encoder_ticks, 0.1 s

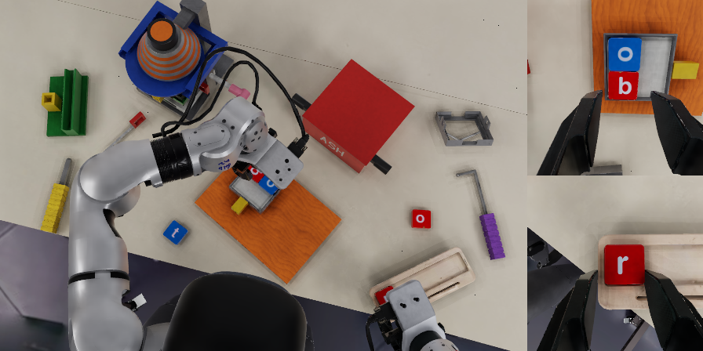R joints 51 -62 -33 -44 41 35 29, 127 -220 37, 45 35 -82, 61 -79 -1, 35. L joints -88 37 -72 12 -6 29 -73, 296 29 73, -9 -18 -98, -88 47 0, 38. Camera 85 -28 911, 23 5 -97, 21 -98 0
2629,1348,1672,1549,2515,2449,2372,35,1043,2472,1227,2181,1974,2381,1221,38

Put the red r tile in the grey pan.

2613,1348,1712,1571,2500,2426,2366,17,1043,2472,1227,2181,1974,2381,1221,39
